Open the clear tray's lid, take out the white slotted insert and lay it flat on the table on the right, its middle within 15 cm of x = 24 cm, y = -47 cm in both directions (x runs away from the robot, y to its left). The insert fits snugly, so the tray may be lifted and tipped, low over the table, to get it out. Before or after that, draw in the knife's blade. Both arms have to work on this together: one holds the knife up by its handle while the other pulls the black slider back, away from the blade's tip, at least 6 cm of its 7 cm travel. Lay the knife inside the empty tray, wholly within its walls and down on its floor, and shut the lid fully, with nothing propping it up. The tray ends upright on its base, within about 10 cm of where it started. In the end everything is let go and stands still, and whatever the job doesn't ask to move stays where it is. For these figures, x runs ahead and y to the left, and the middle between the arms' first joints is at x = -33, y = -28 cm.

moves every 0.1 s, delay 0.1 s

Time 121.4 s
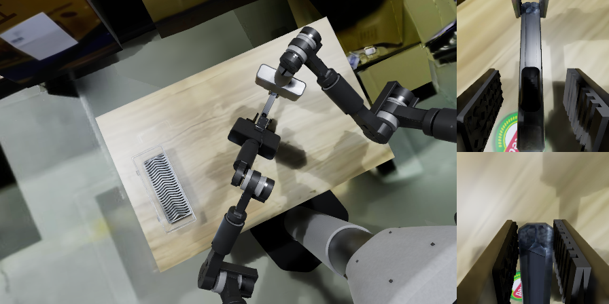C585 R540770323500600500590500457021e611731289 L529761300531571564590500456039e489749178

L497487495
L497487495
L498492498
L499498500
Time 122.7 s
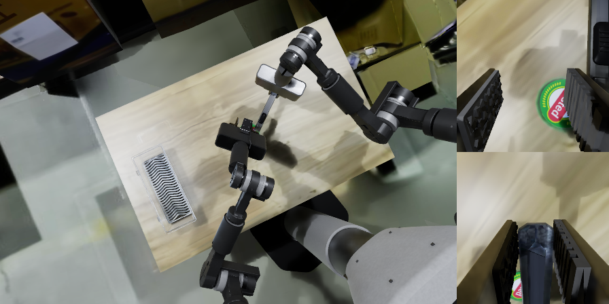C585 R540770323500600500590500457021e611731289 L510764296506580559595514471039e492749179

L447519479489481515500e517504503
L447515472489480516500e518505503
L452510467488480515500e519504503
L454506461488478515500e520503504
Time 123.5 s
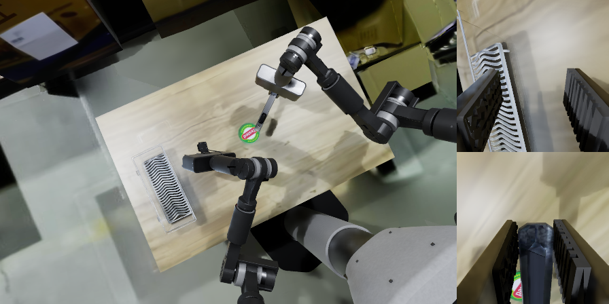C585 R540770323500600500590500457021e611731289 L469770267442581512581556518039e506752182

L489490465493484510500e514501502
L494491471495487508500e511501501
L498493479496491506500e508501500
L500496488497495503500e505500501
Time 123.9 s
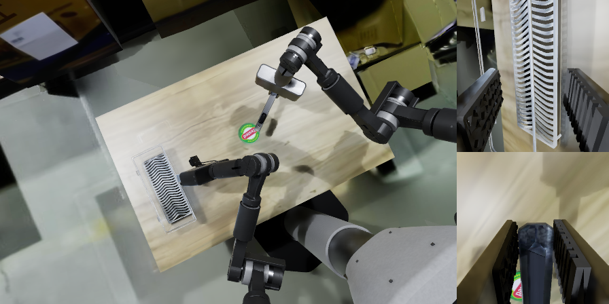C585 R540770323500600500590500457021e611731289 L464766252431571490567569529039e511752183

L500499496e502500500
hold
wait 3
R504499502 L497505499
R507498505500499500490 L494510497
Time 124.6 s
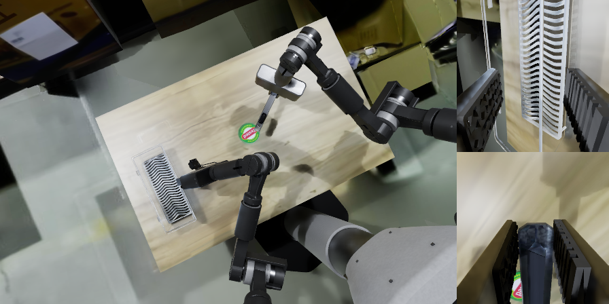C585 R540770323500600500590500457021e611731289 L463766250430570487565570530039e511752183

R508498507500498500490 L493511495e481502491
R508498507e511502515 L492511495e477501491
R508499507501498500490e512502517 L489508495
R509499511 L491509495501499501500
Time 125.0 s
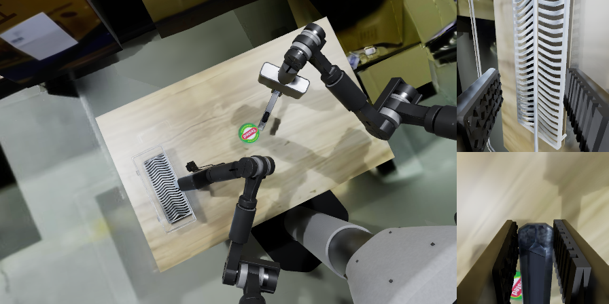C585 R542769325499600500591500459021e613732292 L461770248430570486565570530039e506753180

R509498509500498500490 L491507495
R508498507 L490503495e479498494
R508498508500499500490 L491498496e476496496
R508498507500498500490 L490493497
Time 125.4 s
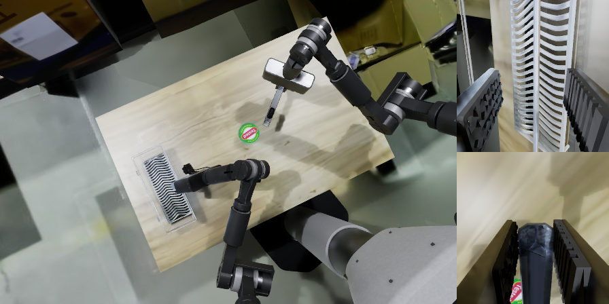C585 R546768328500600500592501462021e616733296 L457773247431571486565570531039e502754177

R509498508e509501512 L494492497
R508499508501499500490e510501512 L496491498
R509499509501498500490 L496488499e487495502
R509498507 L496486499e485493503
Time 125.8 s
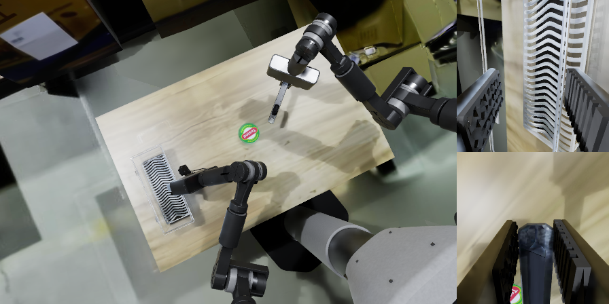C585 R549768331499600500593501464021e620734300 L455770246430570486564570531039e498753177

R509498508500498500490 L494485499
R508498508 L494486498
R508498508500499499490 L495486498
R508498507500498500490 L494486498
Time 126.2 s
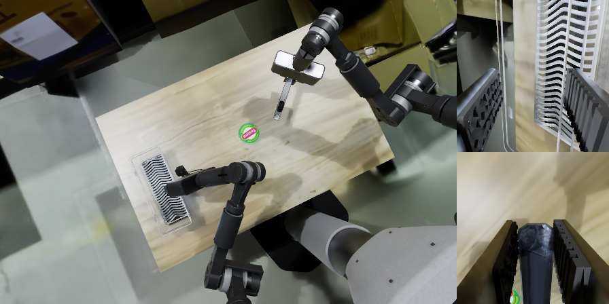C585 R552767333499600500594501467021e622734302 L453764245430570486564570531039e493750178

R508498507 L493487498
R509499507501498500490 L493487498e486494501
R509499507 L493488497e486493501
R508499507500499500490 L491487497
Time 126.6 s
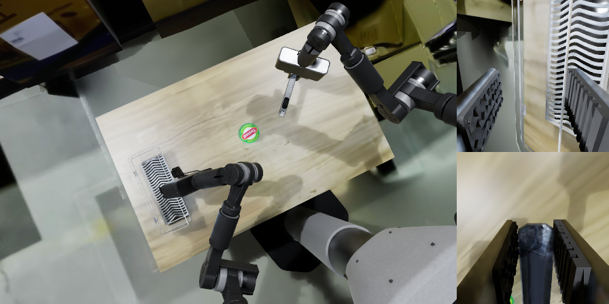C585 R556765336499600501595501470021e624734304 L451759244430570486564570531039e490748179

R508498508500498500490 L491488496
R508498507 L491489496
R508498508500498500490 L490489496
R508498507 L490490496
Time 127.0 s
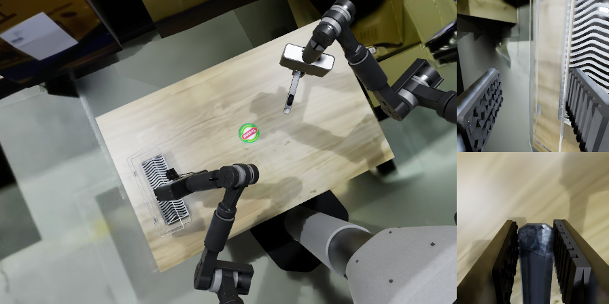C585 R559765339499600501596501472021e627735307 L448754242430570487564570531039e486747179

R509498508500499500490 L489491495
R509498507500498500490 L489493495
R509498507 L488494494
R508499508500499500490 L487495494
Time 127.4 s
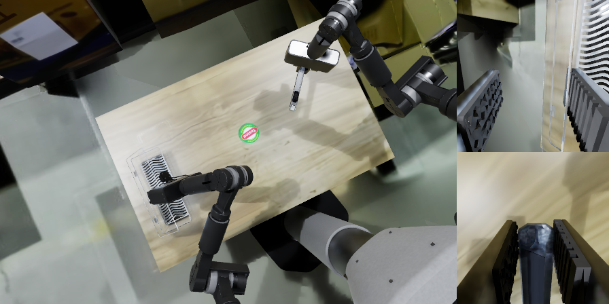C585 R562764342499600501597501475021e629735309 L443751240430570487564570531039e483746178

R508499507500498500490 L488498493502500497500
R508498507 L489500491503500493500
R508498507500498500490 L490501490504500492492
R509498508 L489501490504500492492
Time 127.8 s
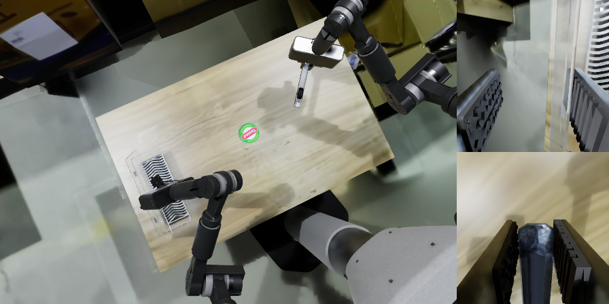C585 R565763344499600501597501478021e632735311 L439750237435575489569565533037e480745176

R509499508500499499490 L489501490504499490492
R508498507500498500490 L489501491505499488494
R508498507 L488500493505498486494
R509498508501499500490 L488499494504498485495
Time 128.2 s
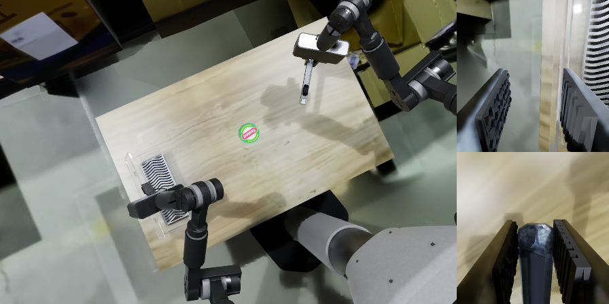C585 R569762347499600500598501480021e634735313 L435752233448585493578550537027e478745174

R509498507501498499490 L487498495505498485494
R508498507500498500490 L487498495505498484495
R508498507500498500490 L487499494504498485500
R509498507 L487500494504498487500e497491508
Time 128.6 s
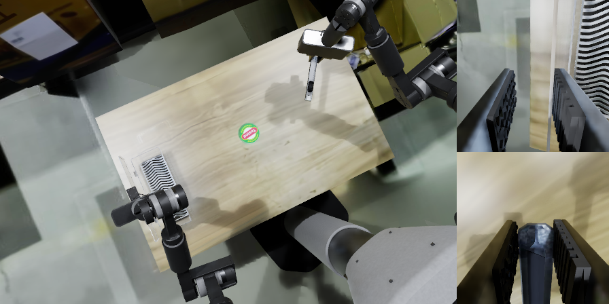C585 R572762350499600501599501483021e637735315 L430752231470595498587528541022e476742176

R508498507500499500490 L487500495504499488500e497491508
R508498508500498500490 L488501496504499486500
R508499508 L488502495504499487500
R508499507500498500490 L488503495504499489500
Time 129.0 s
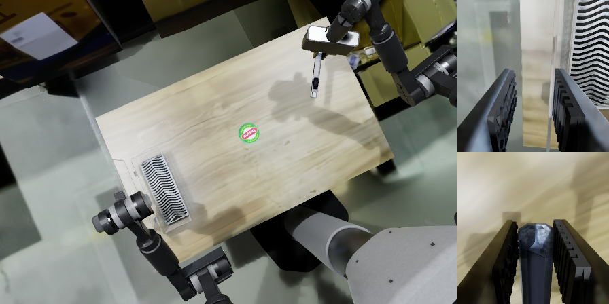C585 R576761352499600501599501486021e639734317 L425753229490599503590508542022e474738178

R509498507 L487503494503499489500
R509498507500499500490 L488503494502499489500
R508498507500498500490 L488504494503500490500
R508498507 L488505494503500490500
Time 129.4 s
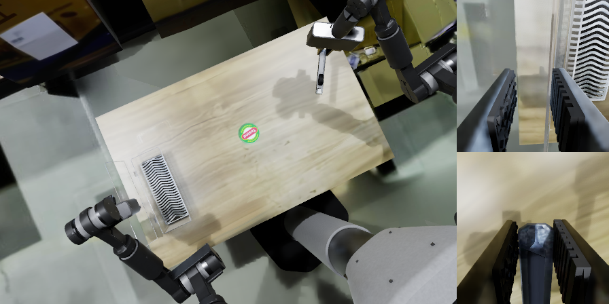C585 R579760355499600501599501489021e642734319 L421755227507599507590490542021e469734179

R508498508500498500490 L488506494503499490500
R509498508 L489506495503500490500
R509498507501499500490 L489506495503500491500
R508498507501498500490 L489506494503499492500
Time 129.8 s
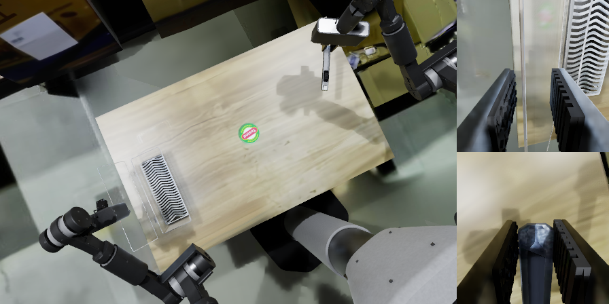C585 R582759358499600501600501492021e645733321 L417758225523597512588475541021e464730177

R508498507 L489507494503500492500
R509498507500499500490 L489507494503500492500
R507497506500498500490 L488499494502499495508
R506496506 L489493495501499497508
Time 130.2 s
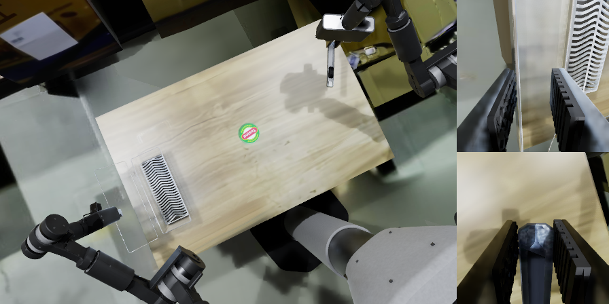C585 R585758361499600501600501494021e647733323 L413761223534593516584463539024e459726175

R504497504 L493494497
R501495501 L493494497501500499505
R500491500 L492492496501500498505
R500489501 L493488497
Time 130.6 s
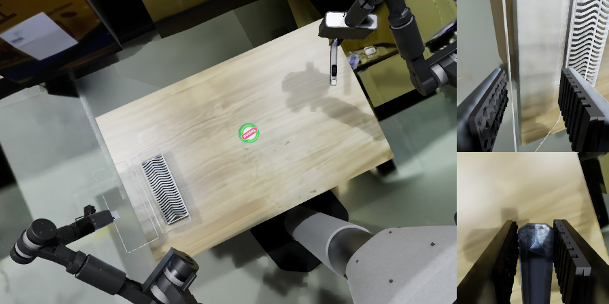C585 R587756362499600501600501495021e648732324 L409759222537591517583460539033e456722175

R500489501 L496486499
R500489500 L499485500
R500489500 L499485500
R499489501 L499485500
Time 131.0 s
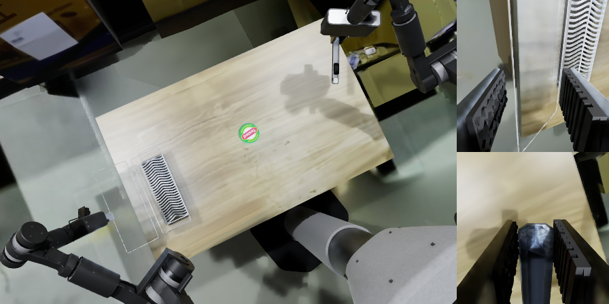C585 R587752361499600501600501495021e647730326 L408753221537591517583459539034e453719175

R499490501 L499486500
R500493500 L499491500
R500498500 L500497501
hold
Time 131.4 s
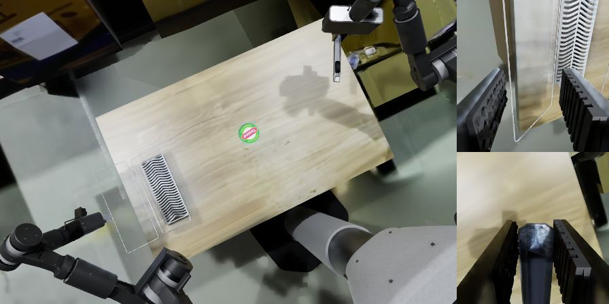C585 R587749362499600501600501495021e646728327 L408749221537591517583459539034e453717176

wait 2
L501500500501501500500e500501499
L504503500503504500500e502504498
L509507500505508499500e504508498
L515510501508512498500e507512497
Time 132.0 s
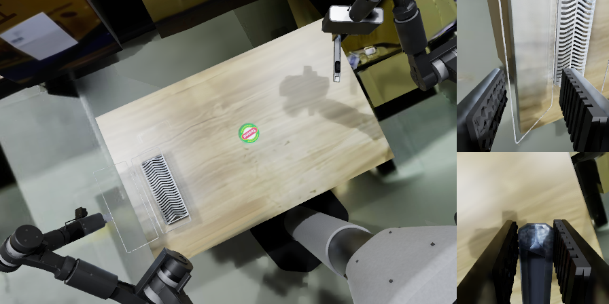C585 R587749362499600501600501495021e646728327 L409749221538591519584458534034e453718176

L519513501511515498500e509516495
L522515500513518498500e511519494
L526516499515519498500e513521493
L528516499517520498500e516523492
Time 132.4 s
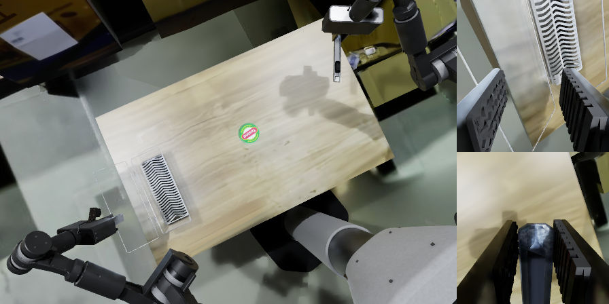C585 R587749362499600501600501495021e646728327 L417754222545586524588452504034e457725174

L529517496518522499500e517524490
L531517494520522499500e518525489
L532516493521521500500e520526488
L532515492522521501500e521526487
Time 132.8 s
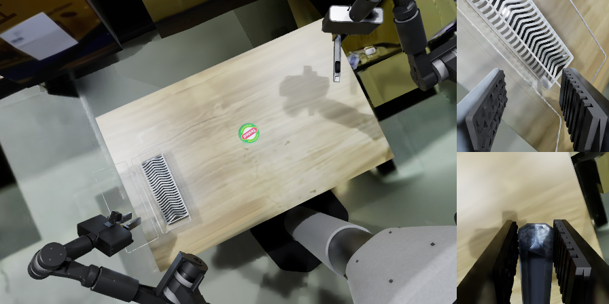C585 R587749362499600501600501495021e646728327 L429760220556577531581457462034e464735170

L532514490523521501500e521524487
L531512488522519502500e522523487
L529510488522517503500e521521486
L527509488521516503500e521519486
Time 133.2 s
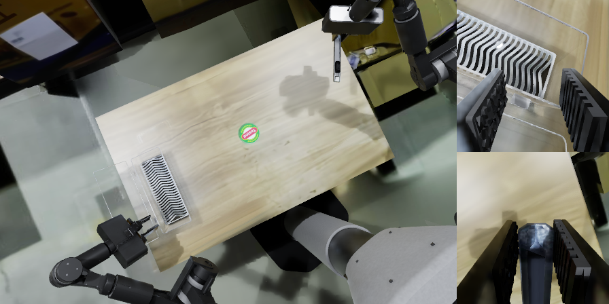C585 R587749362499600501600501495021e646728327 L442765216564567538565479427034e472744164

L525508488519514503500e519517487
L522507488517511503500e518515488
L519506489515510503500e516512490
L515504491512508502500e512509492
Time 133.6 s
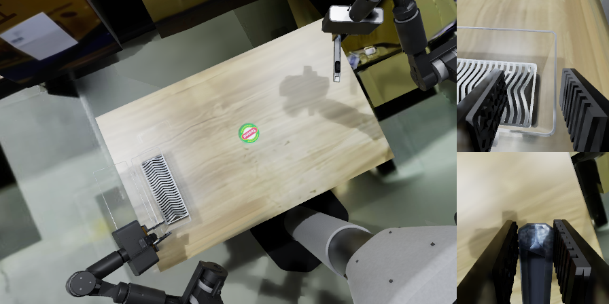C585 R587749362499600501600501495021e646728327 L453768211570558542547507412034e480751159

L511502494509505501500e509507493
L506501496505503501500e506504496
L503501498e503502499
hold
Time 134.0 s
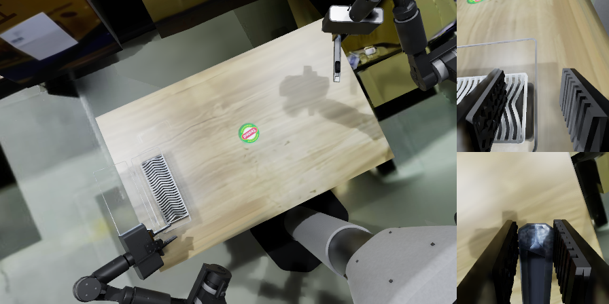C585 R587749362499600501600501495021e646728327 L455768209571555543542515411034e483753157

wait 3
L503504502
L505508505
L506509505
L506509505500502500500
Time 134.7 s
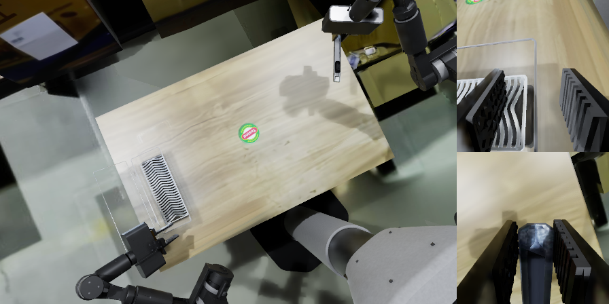C585 R587749362499600501600501495021e646728327 L457770210571555543542516411034e484754157

L506509505
L505509504
L505509503
L504509502
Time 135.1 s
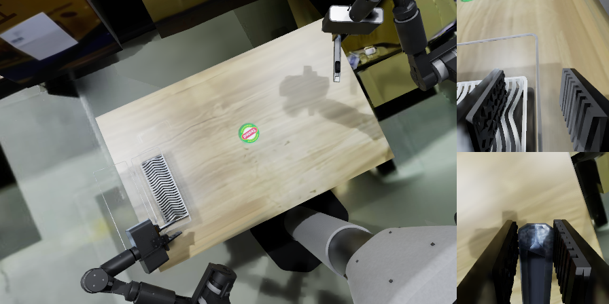C585 R587749362499600501600501495021e646728327 L459773212572555542540516410034e486755157

L504509502
L504508502
L503505501500500500467
L501502500500500500467
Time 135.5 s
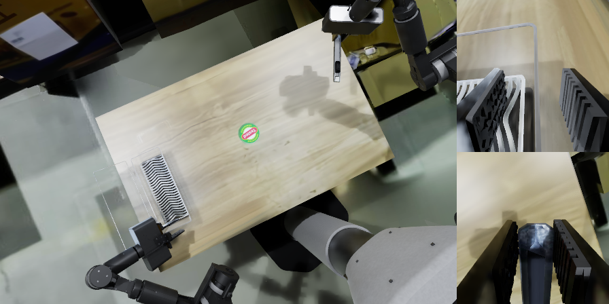C585 R587749362499600501600501495021e646728327 L460777213572555542540516410026e487755156

L500500500500500500483
hold
hold
hold
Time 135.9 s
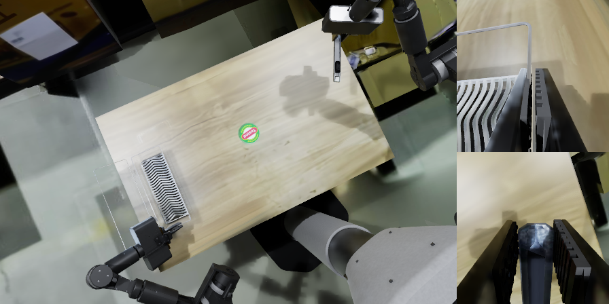C585 R587749362499600501600501495021e646728327 L460777213572555543540518410003e487756156

L499497501
L499493502
L499491502
L498491503501501500499
L498490504502503501499
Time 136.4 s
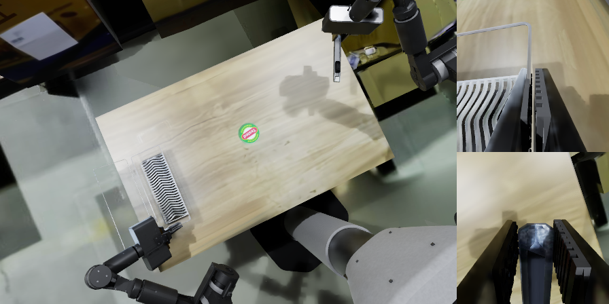C585 R587749362499600501600501495021e646728327 L460775214572555542540516410002e487755157

L497488505502504501499
L497488506502504501499
L497488506502503501499
L497488505502503501499
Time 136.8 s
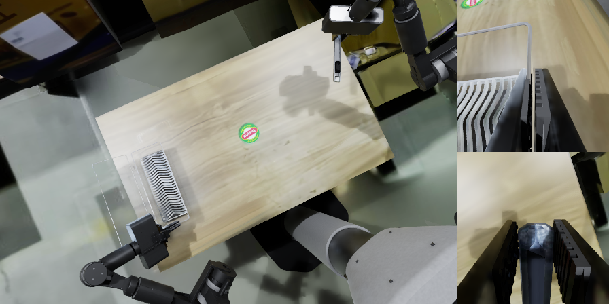C585 R587749362499600501600501495021e646728327 L460770216573555540537517409002e484753160

L497488505502504501499
L498488505503504501499
L498488506503504501499
L498493503
